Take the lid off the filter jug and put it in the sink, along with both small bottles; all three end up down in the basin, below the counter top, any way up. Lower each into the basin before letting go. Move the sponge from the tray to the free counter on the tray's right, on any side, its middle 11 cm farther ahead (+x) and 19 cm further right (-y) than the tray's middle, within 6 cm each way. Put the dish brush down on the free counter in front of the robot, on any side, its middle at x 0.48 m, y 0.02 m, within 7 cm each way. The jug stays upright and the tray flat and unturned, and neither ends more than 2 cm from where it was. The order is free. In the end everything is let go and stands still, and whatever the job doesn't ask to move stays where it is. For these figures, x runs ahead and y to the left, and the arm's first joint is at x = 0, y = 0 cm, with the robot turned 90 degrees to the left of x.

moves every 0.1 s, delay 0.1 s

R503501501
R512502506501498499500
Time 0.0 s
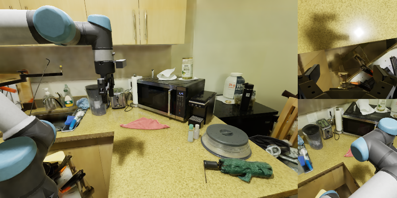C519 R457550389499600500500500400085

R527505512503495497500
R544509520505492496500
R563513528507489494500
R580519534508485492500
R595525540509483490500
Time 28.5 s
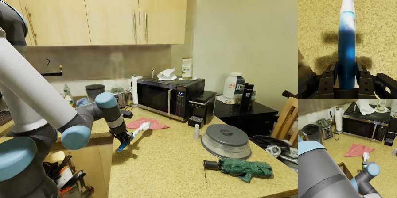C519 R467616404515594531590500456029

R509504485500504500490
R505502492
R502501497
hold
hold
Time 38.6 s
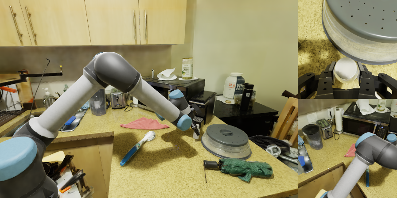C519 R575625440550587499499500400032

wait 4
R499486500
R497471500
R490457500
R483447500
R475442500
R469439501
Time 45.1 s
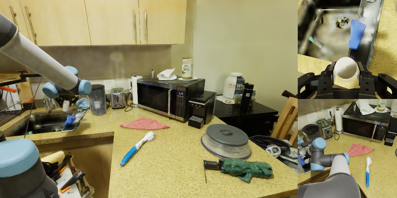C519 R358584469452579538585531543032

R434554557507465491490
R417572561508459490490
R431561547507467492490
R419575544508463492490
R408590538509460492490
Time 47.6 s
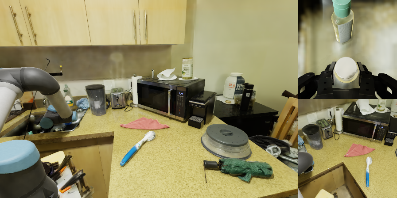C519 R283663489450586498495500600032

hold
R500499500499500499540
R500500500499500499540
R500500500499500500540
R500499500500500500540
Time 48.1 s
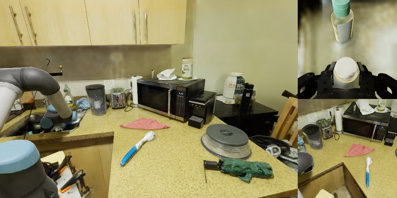C519 R283663489450587498495500600035

R500499500500500500534
R500500500500500500519
hold
hold
hold
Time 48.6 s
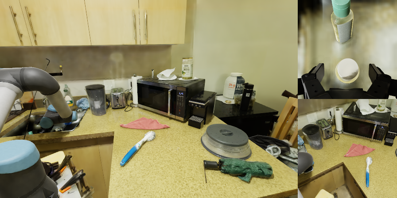C519 R283663489450587498495500600072

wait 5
R510486504501508500500
R521472507501516500500
R531458510501524500500
R538449512502529501500
R543444511502532502500
R545441510502533502500
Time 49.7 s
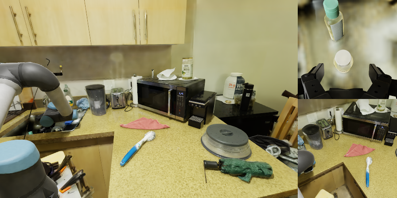C519 R289655491451587507512499599072

R547440507502533503500
R548440505502534504500
R548440502502534505500
R549440500502534506500
R549441497503534508500
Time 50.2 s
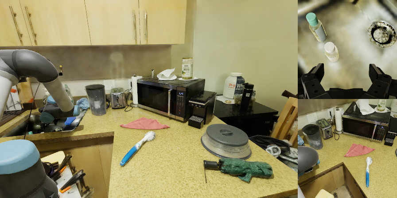C519 R302637493453585525545498589072

R549441494503534509500
R538455494503526507500
R526469495502518505500
R516482497501510503500
R508491498501505501500
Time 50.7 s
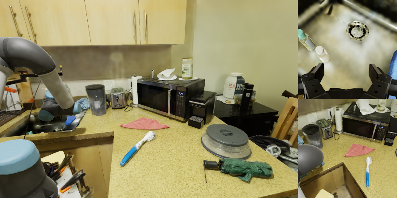C519 R314622491457581541569500572072

R505496499
R503498500
R502499500
hold
hold
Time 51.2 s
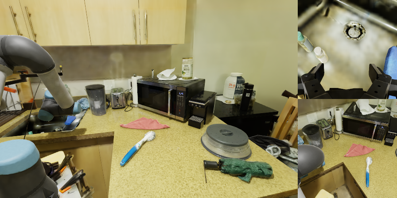C519 R316621491458580543572500570072

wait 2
R505500501500503500500
R519498503500512500500
R539494505501524500500
R558489506502535500500
R572485506504543502500
R574482504505544503500
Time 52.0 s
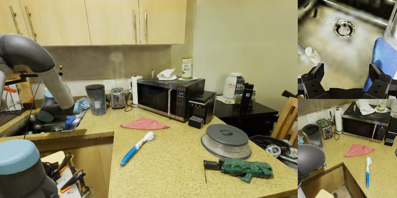C519 R324619492466580550582500557072

R563483501505538503500
R544487500504527502500
R527492499503516502500
R514496499501509501500
R507498500501504501500
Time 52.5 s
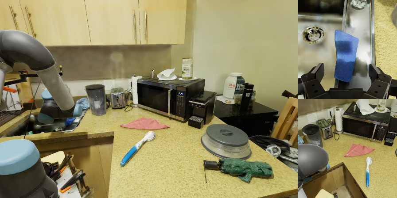C519 R340615492484577562597500525072

R503499500
hold
hold
hold
hold
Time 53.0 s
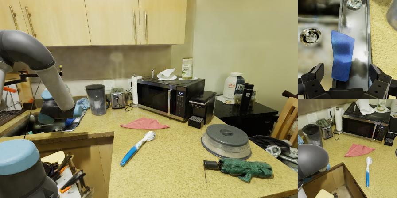C519 R342615492485576563597500523072

hold
R494514513
R483542534
R477557545
R479551539
R484538527
R490523515
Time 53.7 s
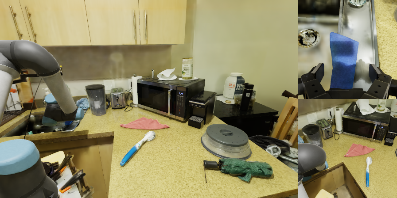C519 R338625501485576563597500523072

R494513507
R496507503
R498504501
hold
hold
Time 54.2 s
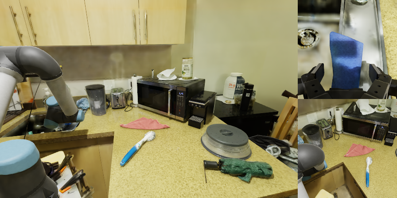C519 R336629504485576563597500523072

hold
R501498499
R501498499
R501498499
R500498500
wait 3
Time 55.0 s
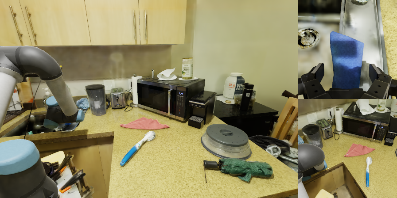C519 R336629504485576563597500523072

hold
hold
R500500500500500500460
R500500500500500500460
R500500500500500500460
hold
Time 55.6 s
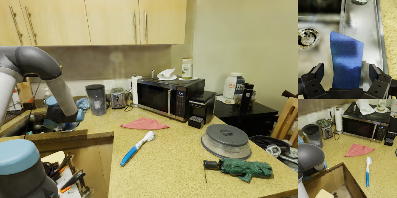C519 R336629504485576563597500523066

R500500500500500500460
R500500500500500500460
R500500500500500500460
R500500500500500500460
R500500500500500500460
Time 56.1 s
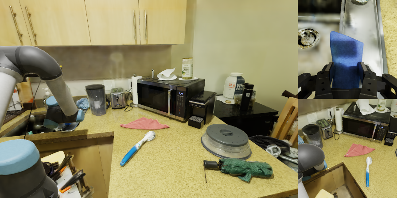C519 R336629504485576563597500523040

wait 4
R503487501
R506474502
R514461503
R520453504
R527448505
R532446505
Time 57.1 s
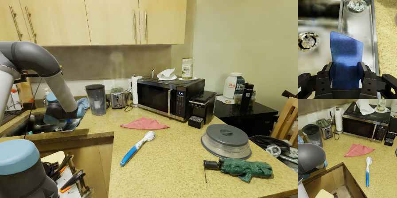C519 R338621505485576563597500523040

R527459504
R519472502
R512484501
R506493500
R503497499
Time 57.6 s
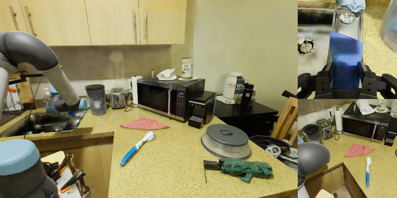C519 R345610506485576563597500523040

R502499499
hold
hold
hold
hold
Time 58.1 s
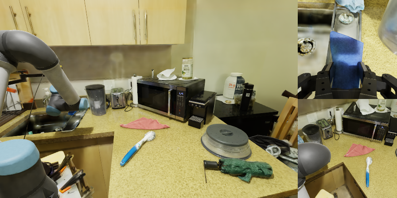C519 R346609505485576563597500523040

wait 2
R511506502
R540519505499498499490
R578535506498496499490
R614550503498494499490
R599544501499495499490
R611547494500494500490
R607543489501495501490
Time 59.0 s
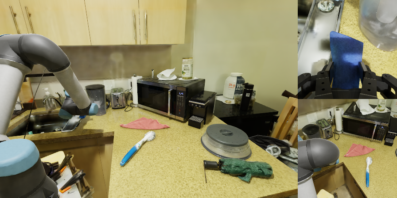C519 R368618506483578561596500527040

R593537487501495501490
R568527489501497501490
R542517492
R522510495
R510506497
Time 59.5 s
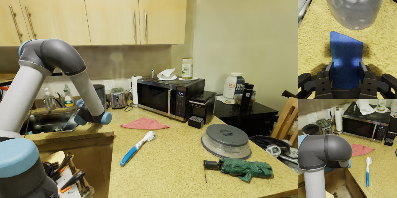C519 R392628503480577561595500531040

R504504499
R502502499
hold
hold
hold
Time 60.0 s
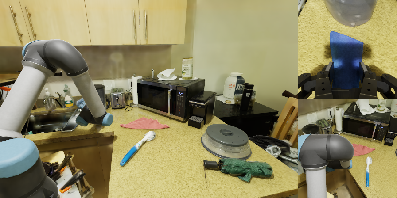C519 R394629503480577561595500531040

R498499501
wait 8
R501500500500500500524
R500500500500500500524
R500500500500500500524
R500500500500500500524
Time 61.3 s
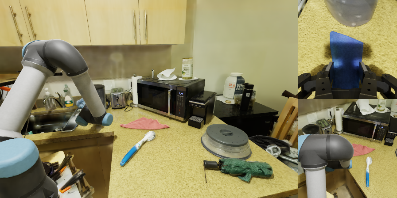C519 R394629503480577561595500531041

R500500500501500500521
R500500500500500500505
hold
hold
hold
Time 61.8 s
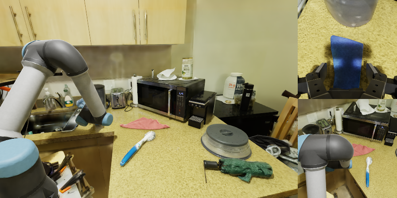C519 R394629503480577561595500531064

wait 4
R499492503501495499500
R498484507502490497500
R497475511504486496500
R497468513505483495500
R498473511505486496500
R499480508503490497500
R500488505502494499500
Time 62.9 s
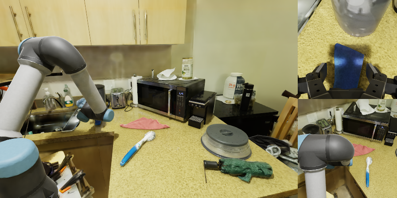C519 R393623505475576560590496543064

R501493503501497499500
R501496501
R501497501
R501498501
hold
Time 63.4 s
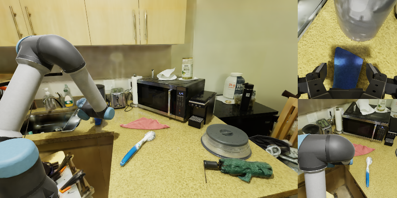C519 R393621506473575560588494546064

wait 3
R500500501
R502498506501498498500
R505494513502494495500
R508489522503490491500
R512484531504485487500
R515477539505481484500
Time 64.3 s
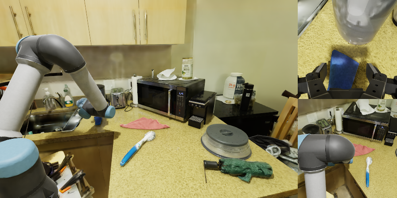C519 R394619509474575560586490550064

R517471545506477481500
R518463550507473478500
R519456554508470476500
R519449556508468474500
R519443556508466472500
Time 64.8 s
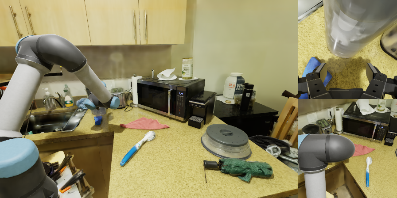C519 R400609523475577559568471567064

R518437554508465472500
R517433551508464471500
R515429547508464472500
R514428542508464473500
R512428537508465474500
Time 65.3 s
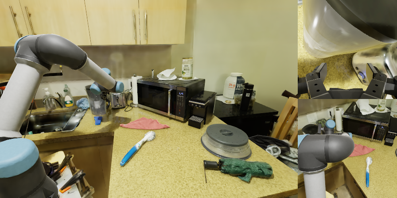C519 R407591539477579556529450582064

R509430531507467476500
R507434525506470478500
R505440520506473480500
R504447515505477483500
R502457511504481486500
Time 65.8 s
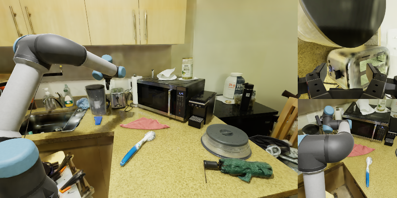C519 R410571548478581554488443581064

R501468508503486490500
R499480505501491493500
R498488502501495496500
R498494501500497498500
R498497500
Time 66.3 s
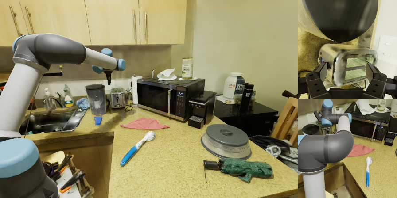C519 R411562550480582554472443577064

R498499500
R498499500
R498500500
hold
hold
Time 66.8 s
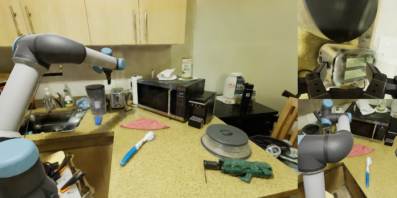C519 R411561550479582553471443577064

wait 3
R497505502500500500460
R495510504500500500460
R495511504500500500460
R493516505
R492519506500501500460
